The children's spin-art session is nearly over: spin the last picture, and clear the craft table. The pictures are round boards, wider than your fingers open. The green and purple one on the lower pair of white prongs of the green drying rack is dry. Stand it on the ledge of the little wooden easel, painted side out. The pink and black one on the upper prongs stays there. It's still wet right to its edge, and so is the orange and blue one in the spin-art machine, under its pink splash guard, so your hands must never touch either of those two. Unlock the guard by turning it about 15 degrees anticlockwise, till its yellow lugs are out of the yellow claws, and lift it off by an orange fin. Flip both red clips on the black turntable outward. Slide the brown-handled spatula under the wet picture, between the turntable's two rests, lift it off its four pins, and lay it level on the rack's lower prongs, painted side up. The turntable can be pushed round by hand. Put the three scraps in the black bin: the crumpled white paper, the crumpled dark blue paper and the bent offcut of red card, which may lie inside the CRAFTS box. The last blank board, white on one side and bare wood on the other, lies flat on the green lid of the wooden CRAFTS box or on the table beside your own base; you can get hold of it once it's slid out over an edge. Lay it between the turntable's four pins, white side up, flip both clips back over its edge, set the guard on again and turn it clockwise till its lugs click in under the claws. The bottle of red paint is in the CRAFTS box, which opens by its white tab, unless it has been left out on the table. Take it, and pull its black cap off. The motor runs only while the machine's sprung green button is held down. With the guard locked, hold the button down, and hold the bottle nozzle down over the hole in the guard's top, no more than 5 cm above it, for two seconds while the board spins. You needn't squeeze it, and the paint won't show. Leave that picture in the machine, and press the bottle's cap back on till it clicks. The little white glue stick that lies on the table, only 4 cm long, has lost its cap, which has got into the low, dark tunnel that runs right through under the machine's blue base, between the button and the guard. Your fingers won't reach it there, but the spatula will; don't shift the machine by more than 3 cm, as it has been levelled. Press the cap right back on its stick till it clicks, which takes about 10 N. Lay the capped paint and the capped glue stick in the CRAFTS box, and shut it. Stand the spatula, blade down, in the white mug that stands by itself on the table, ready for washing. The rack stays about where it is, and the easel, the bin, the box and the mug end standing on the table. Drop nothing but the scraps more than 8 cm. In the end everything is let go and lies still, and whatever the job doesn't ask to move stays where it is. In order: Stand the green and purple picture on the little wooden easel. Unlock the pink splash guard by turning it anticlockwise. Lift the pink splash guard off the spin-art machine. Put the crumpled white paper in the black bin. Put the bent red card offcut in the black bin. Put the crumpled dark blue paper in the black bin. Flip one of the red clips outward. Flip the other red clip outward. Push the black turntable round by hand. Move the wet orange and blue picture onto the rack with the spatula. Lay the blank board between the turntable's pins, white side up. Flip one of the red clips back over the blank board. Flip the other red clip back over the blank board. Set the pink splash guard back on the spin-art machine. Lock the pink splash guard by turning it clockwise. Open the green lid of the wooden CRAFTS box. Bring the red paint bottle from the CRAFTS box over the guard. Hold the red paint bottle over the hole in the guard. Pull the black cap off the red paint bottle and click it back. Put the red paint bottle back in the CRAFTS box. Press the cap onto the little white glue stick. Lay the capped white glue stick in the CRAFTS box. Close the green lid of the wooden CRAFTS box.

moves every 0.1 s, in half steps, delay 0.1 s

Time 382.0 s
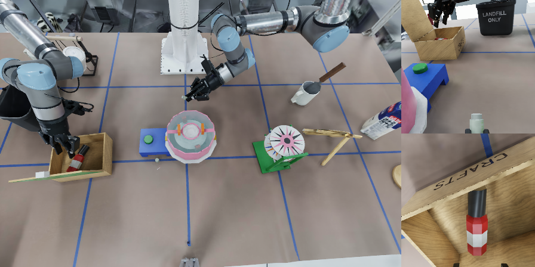C565 R381678308487589456596500473050 L490685379419547465467513594016

L464462456484492531490
L460448448480490541490
L461432440476488549490
L465420436475486555490
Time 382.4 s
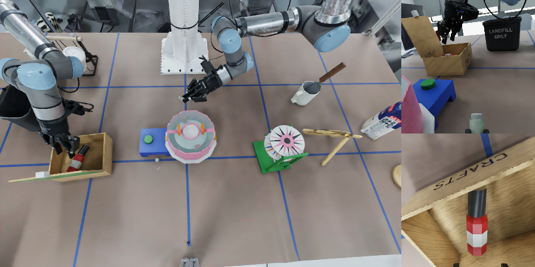C565 R381678308487589456596500473050 L486681375415535461463514592016

L471408435475484561490
L483398435475484563490
L495394438477482565490
L507392442479482565490
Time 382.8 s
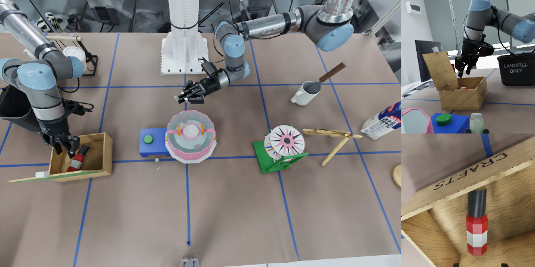C565 R381678308487589456596500473050 L482670367412509453454514588016

L519394447481482563490
L528400453483482561490
L536410460485484555490
L540422468490486548490
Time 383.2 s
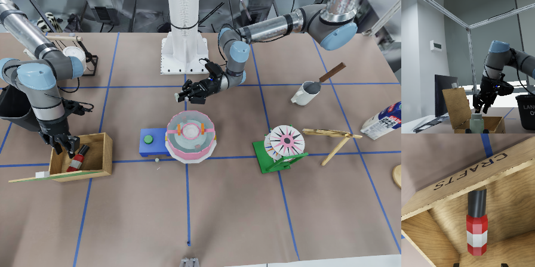C565 R381678308487589456596500473050 L483657360417481447445507583016

L537438474492488540490
L529456481495492528490
L521474489497494518490
L512488493500498510490
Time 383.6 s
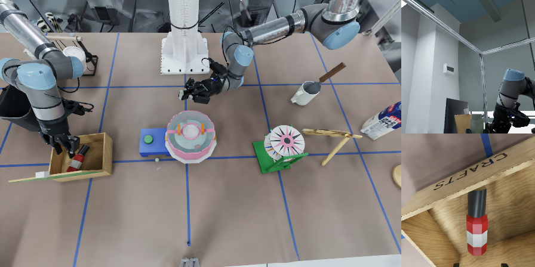C565 R381678308487589456596500473050 L487648357425465444440500580016

L506496496
hold
hold
hold
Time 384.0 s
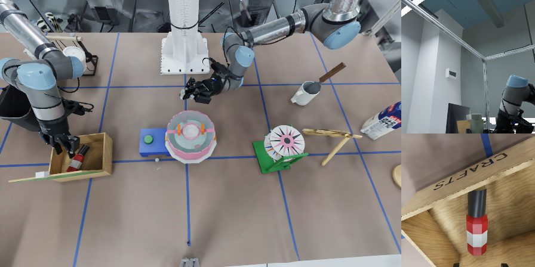C565 R381678308487589456596500473050 L488647356426463444440499580016

hold
hold
hold
hold
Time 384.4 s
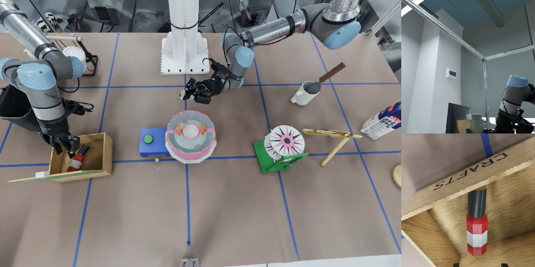C565 R381678308487589456596500473050 L488647356426463444440498580016

hold
R504500500500504498500
R512502499500510496500
R524504499502520490500
R538508498503532484500
R554510499505544478500
R568512499505556472500
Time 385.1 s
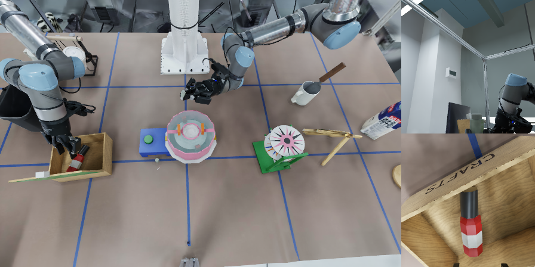C565 R384678308487589457594497466050 L489647356426463444440498580016

R580510500508566468500
R590510500508574466500
R596508503510578464500
R598504503510582466500
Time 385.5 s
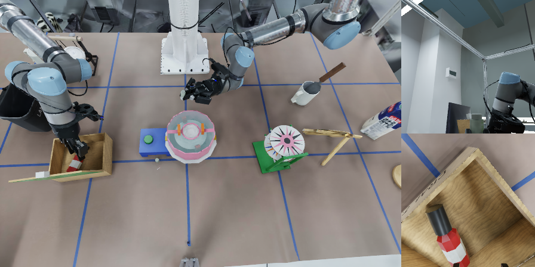C565 R393679308489592462581487443050 L488647356426463444440499580016

R600502505510582466500
R596500507509580470500
R590498508509574474500
R580496508509566478500
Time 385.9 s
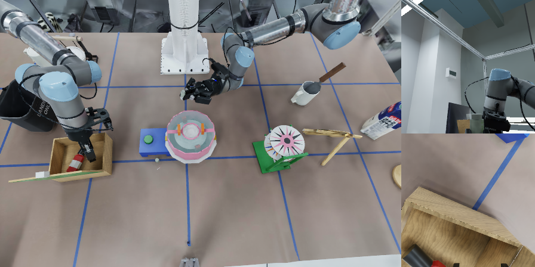C565 R405680308490595469555479419050 L488647356426463444440499580016

R566496507507554482500
R548496506505540486500
R532498506502526492500
R518500503502516496500
